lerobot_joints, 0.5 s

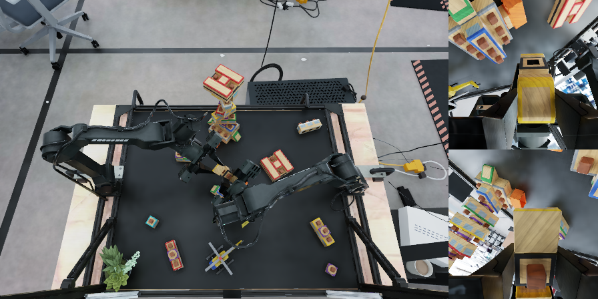R joints 18 123 103 -61 56 -135, 3 6 152, 76 34 -55, -62 63 -47, 31. L joints 14 85 60 -16 28 -121, 12 42 186, -31 -75 -59, 61 -63 48, 31. Camera -295 17 1010, 41 0 -91, 0 -100 0
{"right_j1.pos": 18.3, "right_j2.pos": 123.3, "right_j3.pos": 103.5, "right_j4.pos": -61.3, "right_j5.pos": 55.9, "right_j6.pos": -135.5, "right_grip.pos": 39, "left_j1.pos": 13.6, "left_j2.pos": 85.1, "left_j3.pos": 59.6, "left_j4.pos": -16.1, "left_j5.pos": 27.9, "left_j6.pos": -121.0, "left_grip.pos": 39}

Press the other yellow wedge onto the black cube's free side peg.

{"right_j1.pos": 18.1, "right_j2.pos": 123.3, "right_j3.pos": 103.4, "right_j4.pos": -61.3, "right_j5.pos": 55.8, "right_j6.pos": -135.4, "right_grip.pos": 0, "left_j1.pos": 12.8, "left_j2.pos": 86.8, "left_j3.pos": 59.8, "left_j4.pos": -14.4, "left_j5.pos": 27.1, "left_j6.pos": -121.8, "left_grip.pos": 0}
